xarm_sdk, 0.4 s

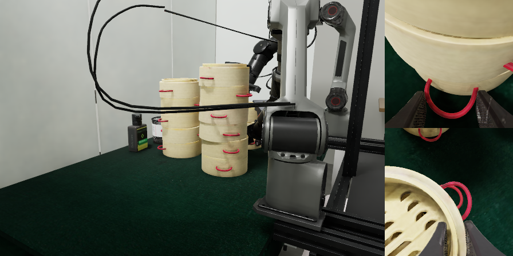R 332 -198 149, 30 44 -85, 87 -49 5, 14. L 226 -108 32, 57 -46 -69, -64 -77 -2, 41. Camera -106 773 289, 53 -82 -22, -84 -54 0
right.set_servo_cartesian([332.2, -198.4, 148.8, 176.7, -32.1, 62.5])
right.set_gripper_position(121)
left.set_servo_cartesian([225.7, -108.2, 31.8, -178.5, -46.6, -40.9])
left.set_gripper_position(351)

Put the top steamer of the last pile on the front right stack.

right.set_servo_cartesian([331.8, -199.8, 135.4, 180.3, -27.9, 61.0])
right.set_gripper_position(0)
left.set_gripper_position(0)
